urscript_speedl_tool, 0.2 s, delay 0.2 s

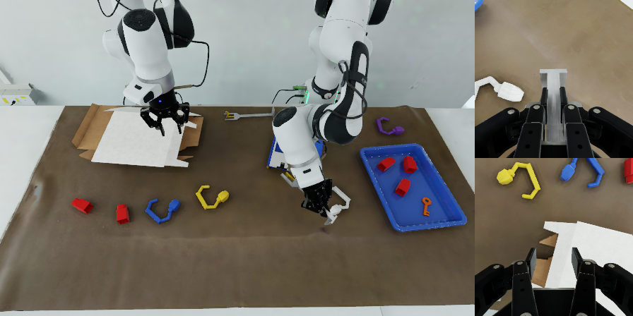R -189 662 568, 5 100 -8, -99 4 -17, 49. L 285 789 362, 45 80 -40, -67 0 -74, 15. Camera 876, 2 82 58, 100 -2 0

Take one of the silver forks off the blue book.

speedl(in_tool([0.041, 0.122, -0.022, -0.08, -0.11, 0.18]), a=5) # right
rq_move(114) # right
speedl(in_tool([0.034, 0.019, 0.049, 0.25, 0.41, -0.24]), a=5) # left
rq_move(255) # left
